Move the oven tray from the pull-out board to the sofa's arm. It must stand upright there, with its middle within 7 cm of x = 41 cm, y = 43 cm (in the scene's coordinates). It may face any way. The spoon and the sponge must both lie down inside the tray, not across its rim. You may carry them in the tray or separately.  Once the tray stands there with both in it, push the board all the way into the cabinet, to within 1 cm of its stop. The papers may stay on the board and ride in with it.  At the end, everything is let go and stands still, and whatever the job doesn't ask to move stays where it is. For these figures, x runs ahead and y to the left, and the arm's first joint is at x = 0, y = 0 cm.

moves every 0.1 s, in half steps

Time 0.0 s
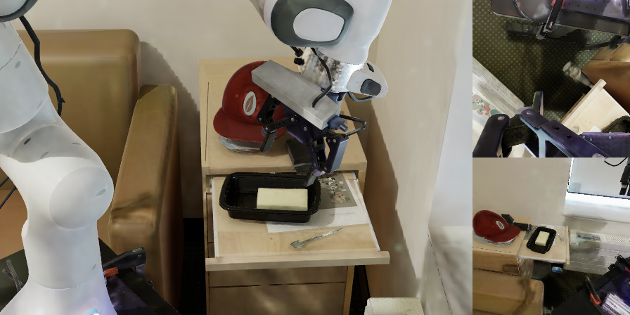C534 R518673490469595499431478568089e431570457

R499520524502510498493
R499538546504520496493
R501556568505528494495
R499566578505532494494
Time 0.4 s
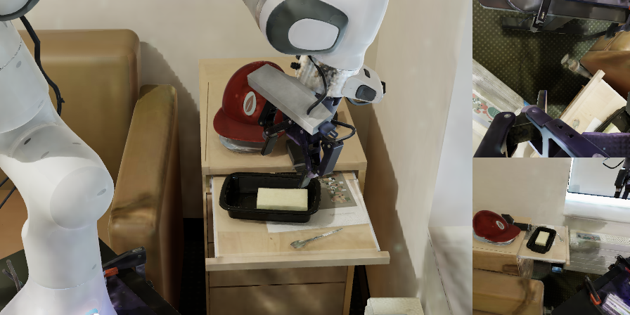C534 R518677496470595504436477573081e431570458

R501568583505534494493
R501568583505536494495
R503568581505536494493
R503568581505536494493
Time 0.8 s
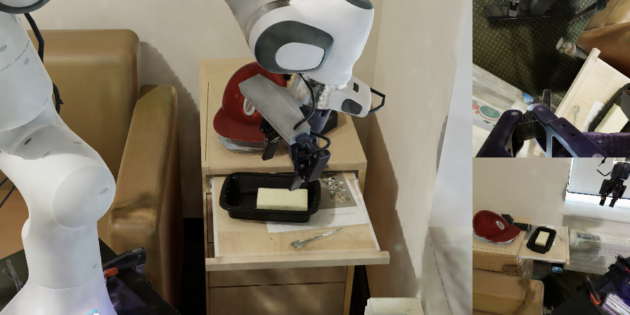C534 R517687508474596512448476582070e434570461

R503568581505536494495
R503568581505538494493
R503568581505538494493
R503568579505536494495
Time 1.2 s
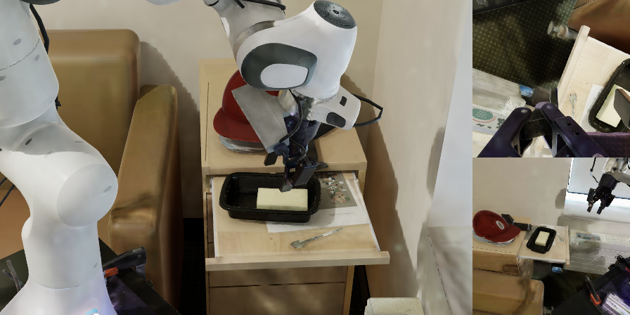C534 R517695519479596518461474588061e438570465

R503568579505536494494
R503568579505536494494
R504570577505536494495
R504570577505536494493
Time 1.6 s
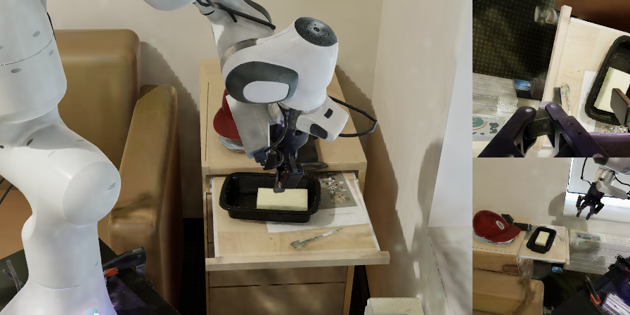C534 R517706532486596526478472593055e444571472

R506570577505536494493
R506570577505536494493
R508574575503536494494
R508576573503538494493
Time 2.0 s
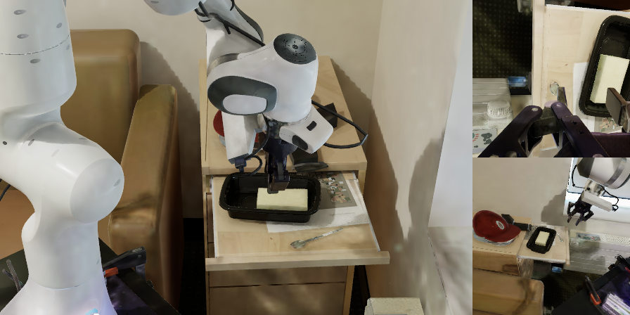C534 R516715543494595531493468595043e449573481

R512574574503536494495
R514578572503532494500
R519582568503526494500
R521584563503520494500
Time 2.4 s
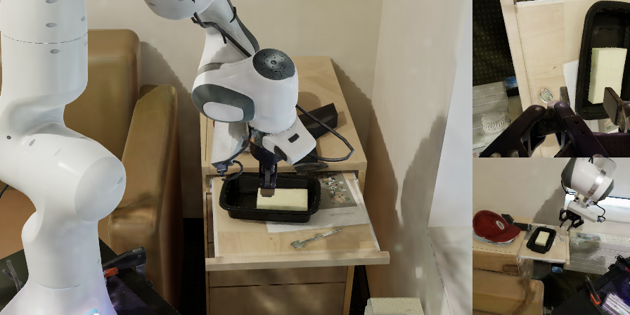C534 R515724552500594534507466594041e454576492

R523566545500512496500
R522560537498506496500
R523552531
R521548528
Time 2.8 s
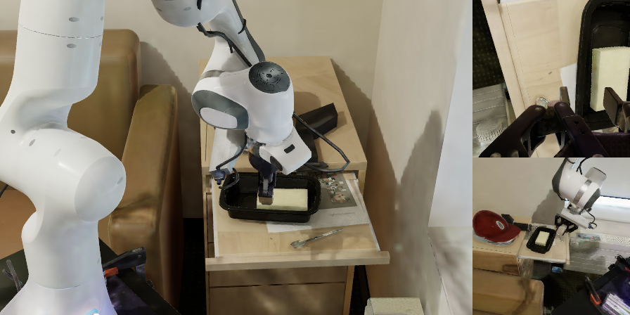C534 R516733557502594533512466593041e459582501

R519544524
R520538520
R520532518
R518528516
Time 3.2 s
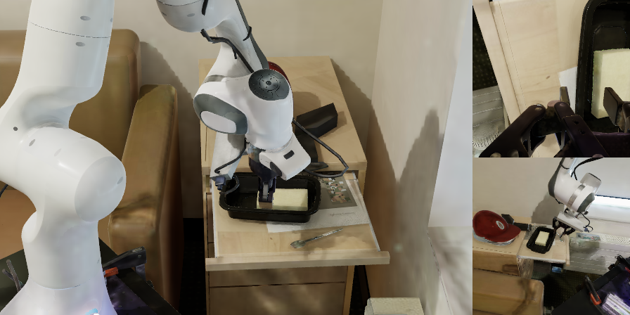C534 R516738560503594533512467594041e462586506

R519524514
R517524512
R517522512
R517518510
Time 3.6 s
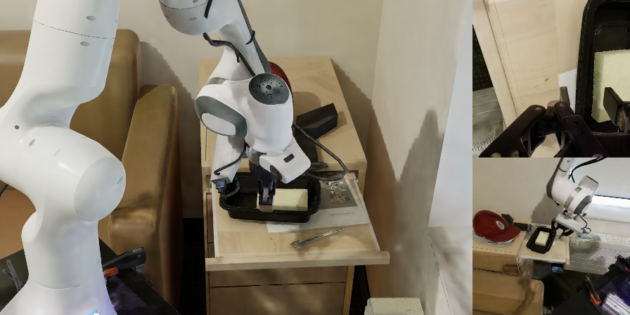C534 R516741561503594533512467594041e464588508

R517512508
R517508506
R516506504
R516504504
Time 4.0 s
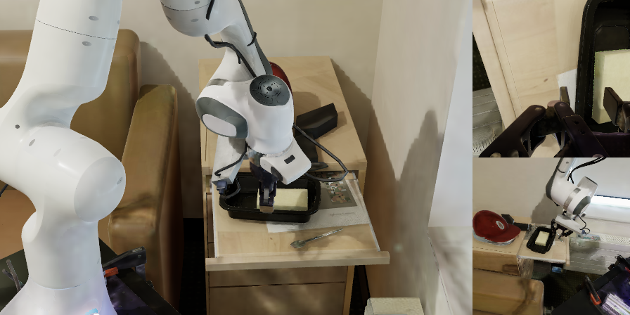C534 R517742562503594533512467594041e465589508

R514504504
R512504503
R508504501
R504502500
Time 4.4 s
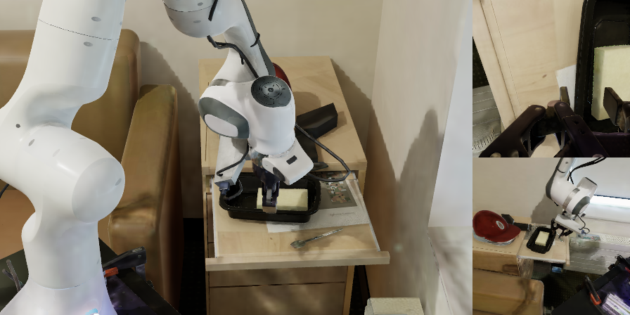C534 R518742562504594533512466593041e466589509

hold
hold
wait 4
R497514506
R497532512
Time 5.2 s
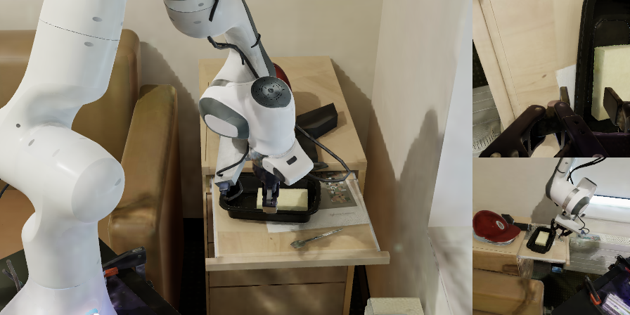C534 R519742562504594533512466593041e466589509

R498544516
R500550516
R504548515500502500500
R507534511
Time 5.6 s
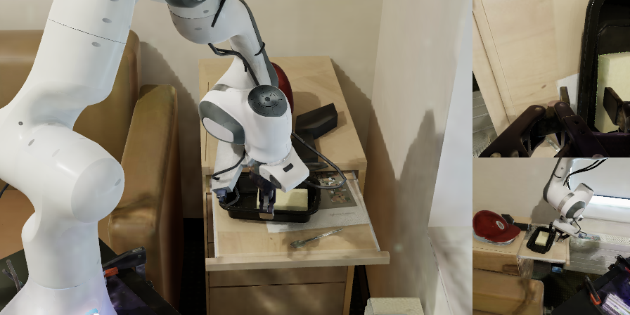C534 R517748564504594534512466593041e469594512

R509528509
R509522509
R509520509
R507522509
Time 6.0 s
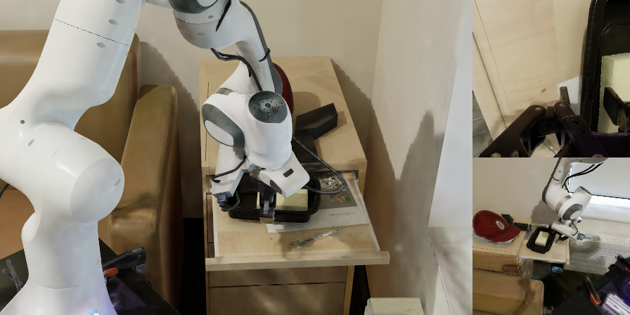C534 R518752565504594534513466593041e471596514

R507522509
R507522509
R507516507
R506510505
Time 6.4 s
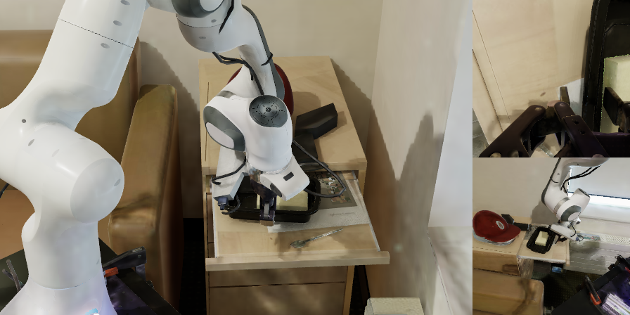C534 R518754566504594534513466593041e472599516

R506506503
R504502502
R504500502
R504500500
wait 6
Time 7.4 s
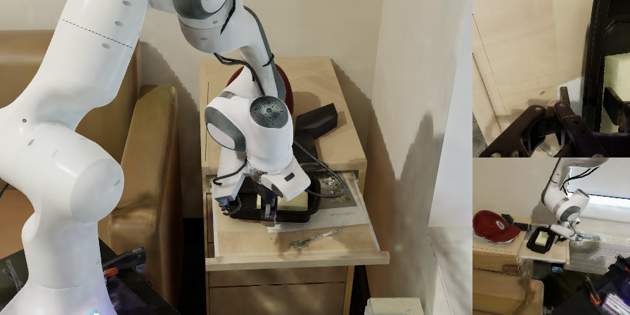C534 R518754566504594534513466593041e472599516

R500500502500500500460
R500500500500500500460
R500500500500500500463
R500500500500500500473
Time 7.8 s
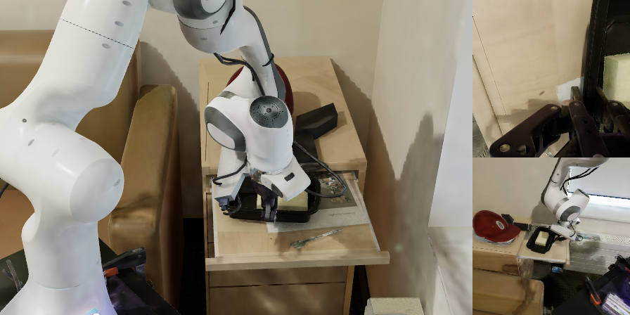C534 R518754566504594534513466593016e472599516

R500500500500500500482
R500500500500500500486
R500500500500500500486
R500500500500500500486
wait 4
R501468494
R499434490
R481404488
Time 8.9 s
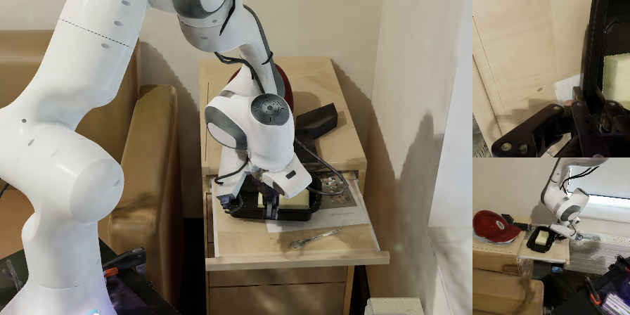C534 R519752567505594534512466593014e471598515

R458382483
R423398484
R395424488502500504490
R376450490
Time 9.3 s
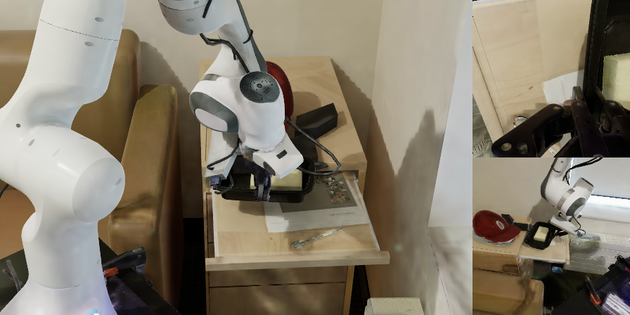C534 R513741567505594535512465593014e464589510

R403470489
R406478492
R410480494
R402480497500500502490
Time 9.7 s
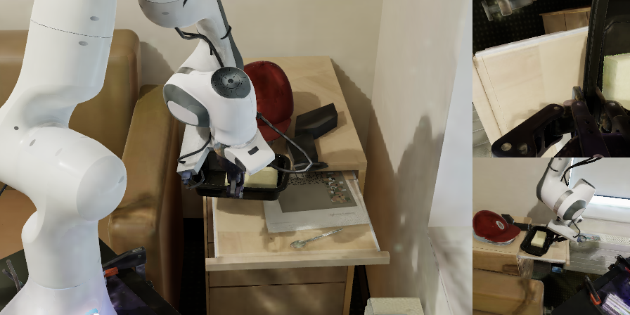C534 R501740568504594534513465593014e460587509

R422480495
R420478499
R415478501502498500490
R405478504
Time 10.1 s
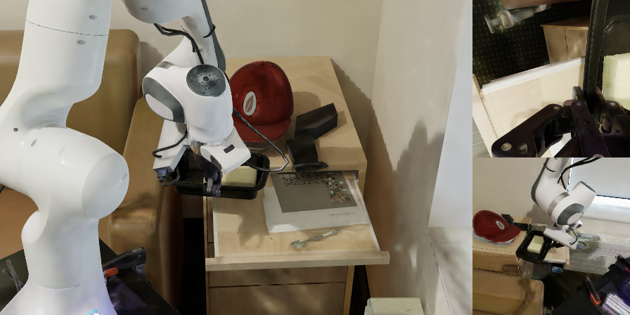C534 R487740570503594534514466593014e455586510

R426480500
R425480506502498500490
R422480510
R414480515
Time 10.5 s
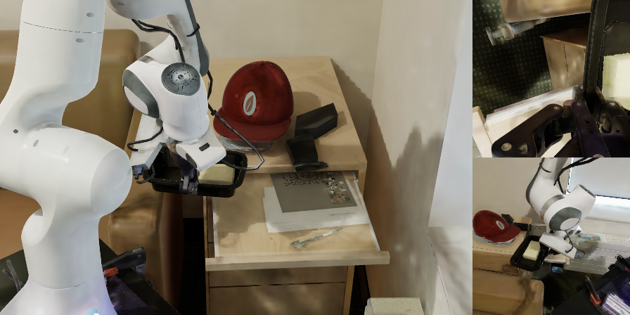C534 R475740571501594534515466593014e450585512

R436480513
R439482524
R440482532
R433486541
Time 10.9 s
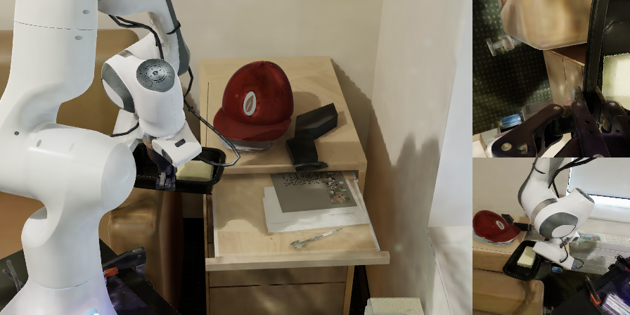C534 R463739575501594535514466593014e444585513

R450488533
R449494541
R452500549
R447506559
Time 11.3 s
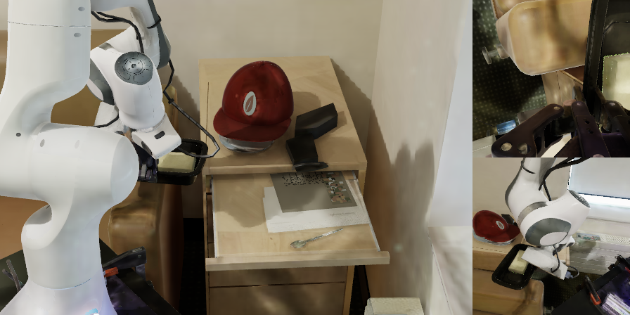C534 R453737581500593536513464593014e439586515

R461508548
R460512552
R457516558
R452518567
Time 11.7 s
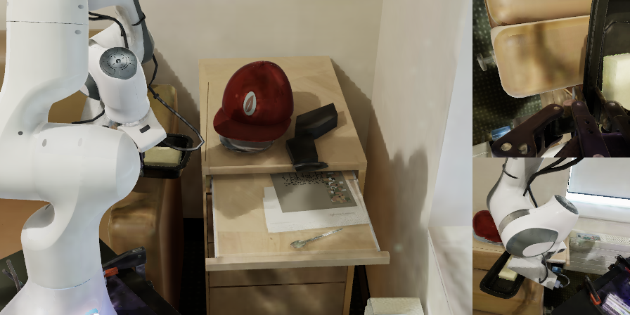C534 R445739588500593536512464593014e435589520

R464514554
R475532542
R487544531
R493550523
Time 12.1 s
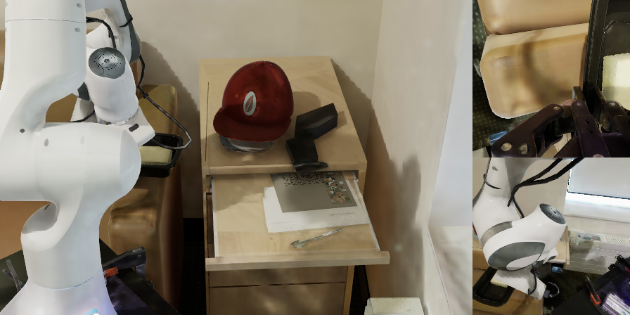C534 R440743593501594535512465593014e431594525

R498542522
R498536520
R500530518506502503490
R502526518506502503490
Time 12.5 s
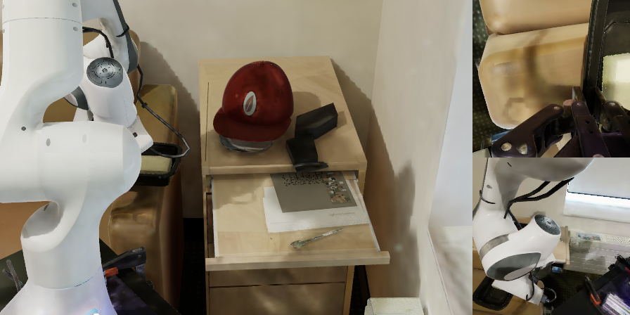C534 R439749594502594533512467594014e428598529

R502522516506504503490
R502518514506504503490
R500516516506502501490
R498516514
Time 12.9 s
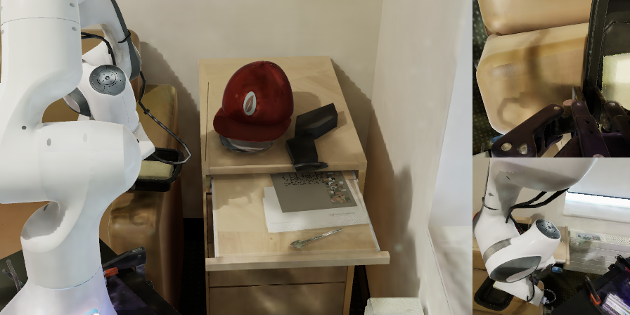C534 R440753594502594534513466593014e427600531

R498514516
R498508514
R500502516
R501502512
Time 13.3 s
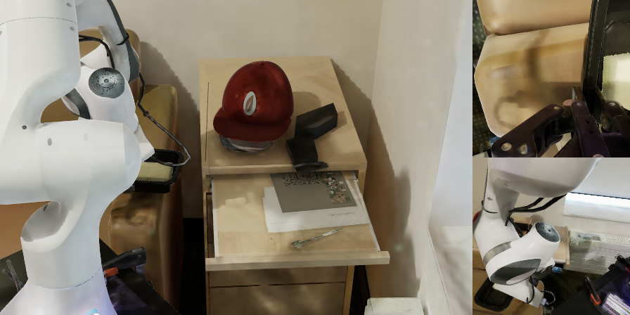C534 R440754594502594534512466593014e425601531

R501502512
R501502512
R501502510
R499500508
R497500506
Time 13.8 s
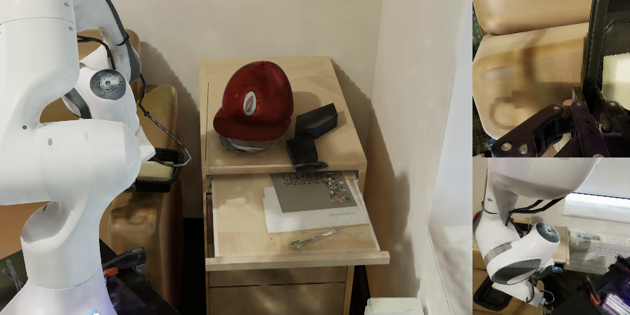C534 R440754596502593536512465593014e424602532

hold
hold
hold
hold
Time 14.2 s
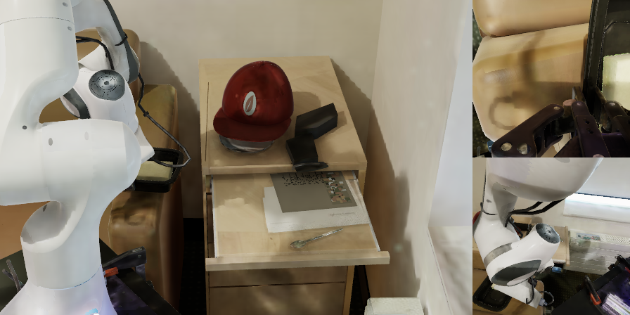C534 R439754596502593536513464592014e423602531

hold
R502498500500500500524
R502498500500500500524
R502498500500500500523
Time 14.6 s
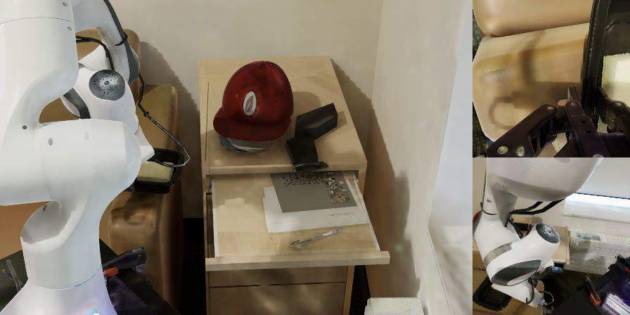C534 R440754596502593536513464592028e423602531

R502498500500500500514
hold
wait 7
R501472490
R500448480
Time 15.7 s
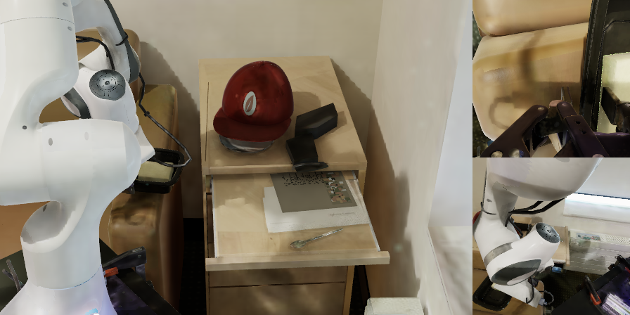C534 R440754596502593536513464592037e424601531

R497422470
R495404457
R492420461
R492442467
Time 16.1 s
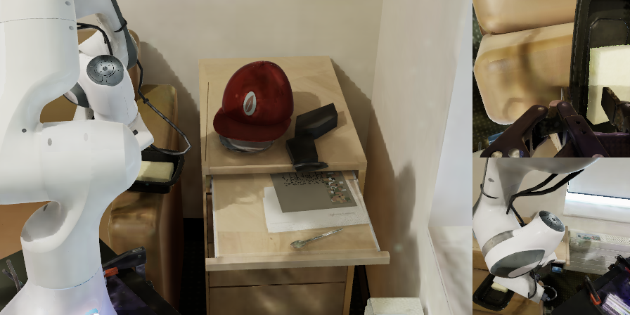C534 R440744594502593537514463592037e426595526

R493468471
R495486473
R495494475
R494496479
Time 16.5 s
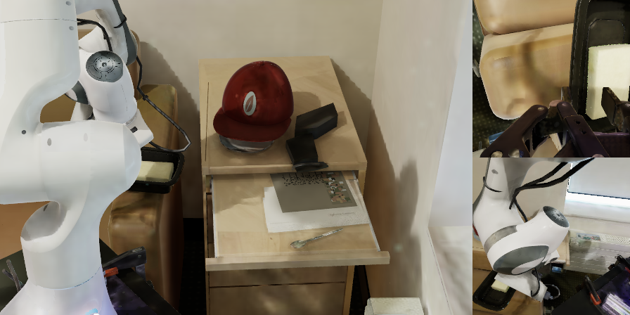C534 R440742593502593537514463592037e427593524

R496494485
R497492492
R498492498
R500494500
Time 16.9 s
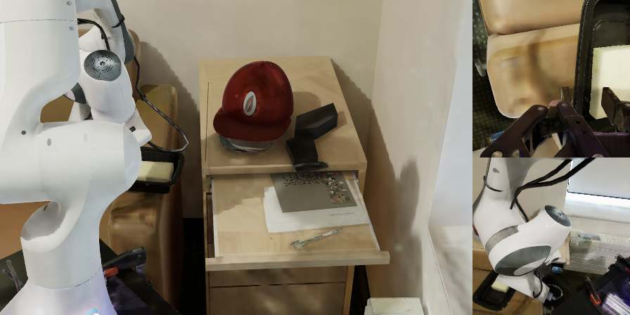C534 R439741591502593536513464592037e427592523

hold
hold
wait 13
R502504502e506502503
R510502505e508502503
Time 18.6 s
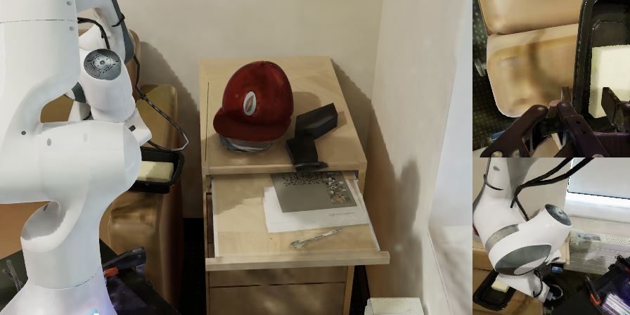C534 R439741591502593536513464592037e427591522

R523502511502498500500e513504505
R538500518502496498500e517504506
R552500526504494496500e521506506
R563500531504492496500e527506509
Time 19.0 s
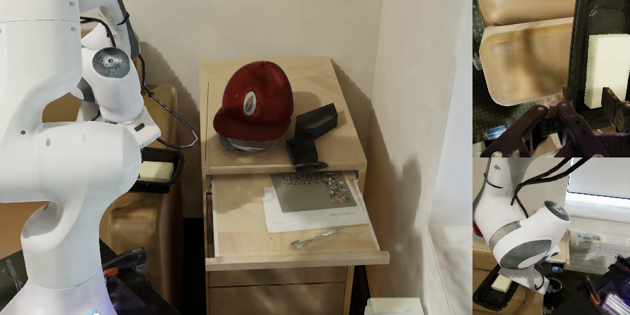C534 R445740592503593536510464593037e430591523

R570500538506490497500e531508509
R580500543508490499500e537510510
R586502544508488499500e541510511
R594502544508486499500e545512509
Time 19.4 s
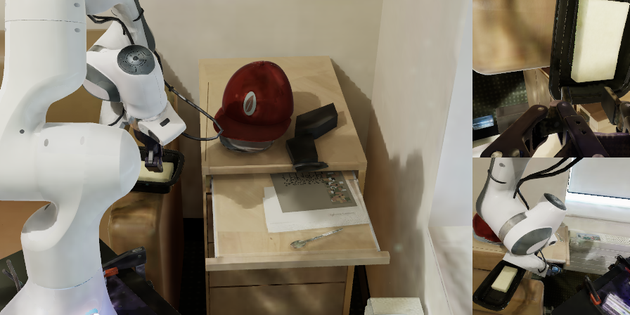C534 R458740597504592539504461592037e435592523

R598502541506484499500e547512509
R603502537504484498500e551512508
R605504532502482498500e554514506
R606504526502482498500e556514504
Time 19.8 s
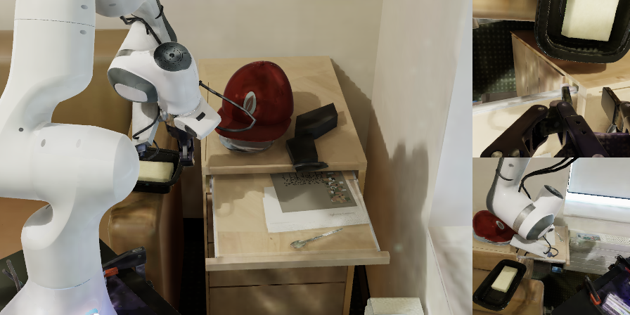C534 R473739601504592540496460592037e441593524

R607506518500480498500e558514500
R608508508498480500500e561514499
R607510500496480500500e563514495
R604514489494480501500e565514493
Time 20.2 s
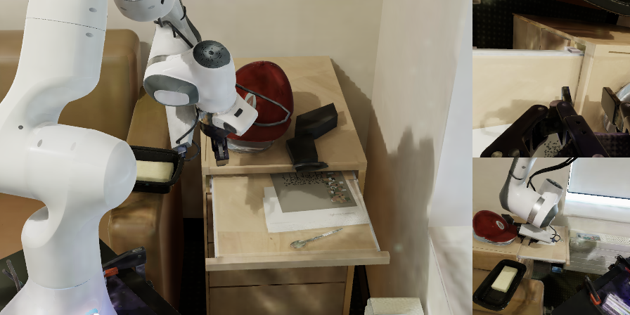C534 R491739602503592539485462591037e450594523

R601516479492478501500e566514489
R598518468488478503500e564514487
R597520460486480502500e564514485
R594522450484482502500e562514481
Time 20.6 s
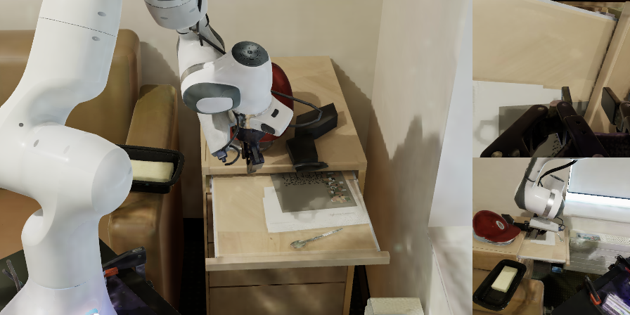C534 R509741596501595532473469591037e460596520

R589524439484482502500e561514478
R584524433482482502500e559514478
R579524426479484504500e555512476
R575524422479484504500e553512474
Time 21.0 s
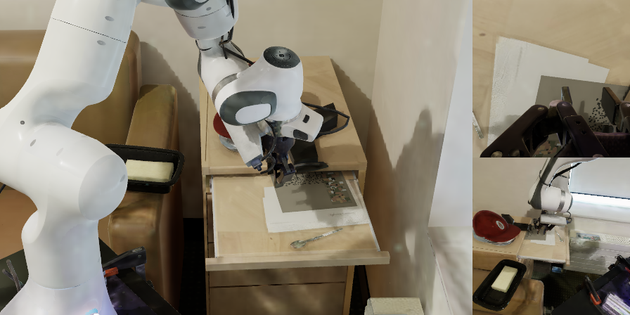C534 R522744586500597524466477591037e468597517

R571522419477486504500e549512473
R567522417478488502500e547512473
R561522416478490502500e543512475
R553520417480490502500e539510476
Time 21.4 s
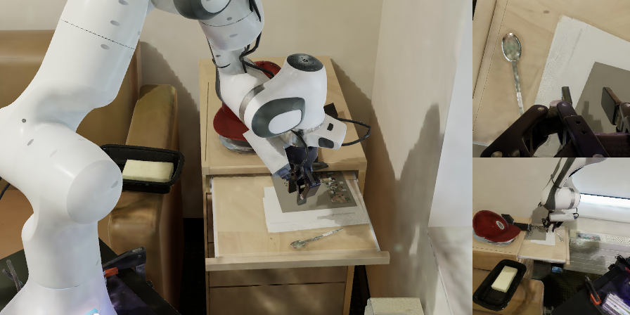C534 R534747571501599512459489590037e475598512

R547518423479492504500e535510478
R542516428481492504500e530508479
R537512438483494504500e526508481
R530510447486496502500e522508484
